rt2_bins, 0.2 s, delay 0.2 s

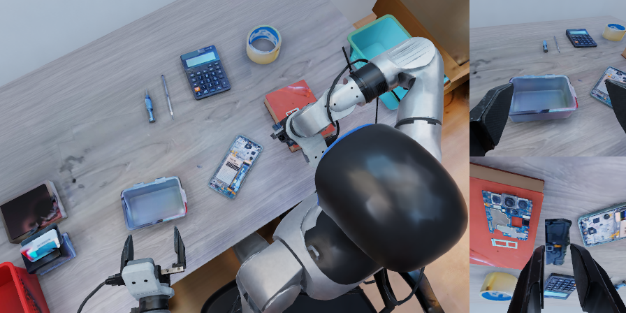R 220 -82 88, 26 2 -97, -8 100 0, 22. L 166 274 161, 89 -40 -24, -39 -92 6, 82. Camera 47 167 791, 26 -16 -95, -54 -84 0

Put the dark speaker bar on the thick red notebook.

0 129 104 120 128 128 114 236 128 128 128 128 128 128 0
